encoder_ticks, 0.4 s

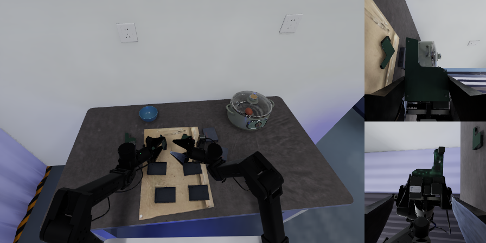R joints 30 120 59 74 -43 101, 396 48 173, 30 94 16, -4 18 -98, 86. L joints -13 92 46 38 32 -78, 424 99 175, 66 -73 -17, 6 -17 98, 61. Camera -43 28 837, 67 -3 -74, -6 -100 -1
2385,3415,2721,2894,1558,3201,86,1895,3098,2573,2476,2415,1162,61

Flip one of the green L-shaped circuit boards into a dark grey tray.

2417,3452,2802,2837,1583,3190,86,1896,3094,2570,2482,2414,1161,20
